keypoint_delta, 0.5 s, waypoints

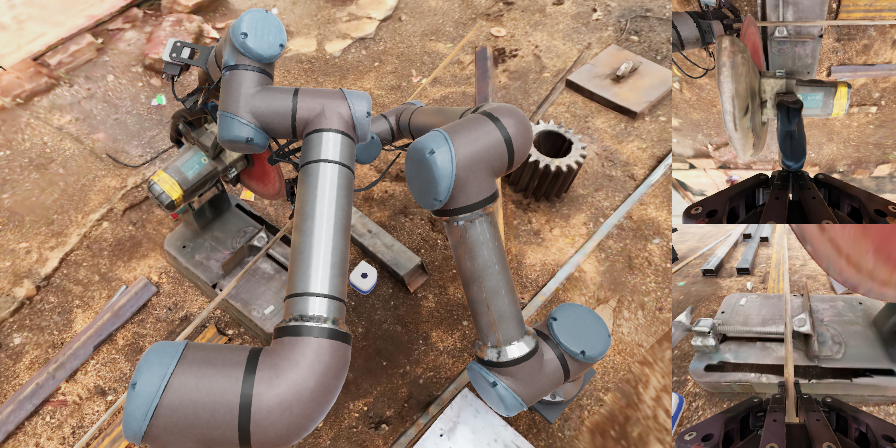R -106 1166 809, -39 79 -48, -78 0 62, 12. L -259 725 775, -50 77 41, -64 0 -77, 0. Camera 1277, 0 83 56, 100 0 0

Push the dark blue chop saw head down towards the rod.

R500500500492500507510500493 L516505485503501504497501497
